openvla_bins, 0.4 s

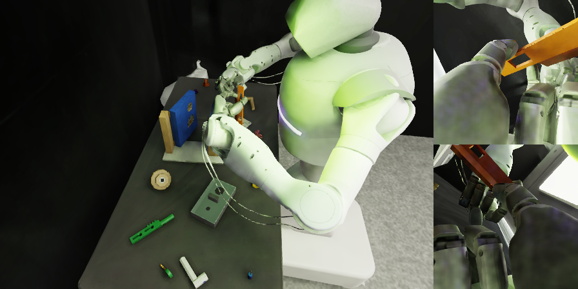R 60 -186 969, 19 86 -48, 98 -13 15, 28, tips -51 -72 199, -47 -106 197, -29 -73 101, -9 -76 96, 11 -84 87. L 85 -166 891, 72 -37 58, -69 -32 65, 24, tips -44 80 195, -44 114 195, -23 80 98, -2 81 92, 15 86 84. Camera 826, 0 -70 -72

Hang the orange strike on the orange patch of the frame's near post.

129 132 125 129 127 127 82 128 128 128 128 128 128 128 128 128 128 128 128 128 128 128 128 128 128 128 128 128 0 128 128 128 128 128 128 128 128 128 128 128 128 128 128 128
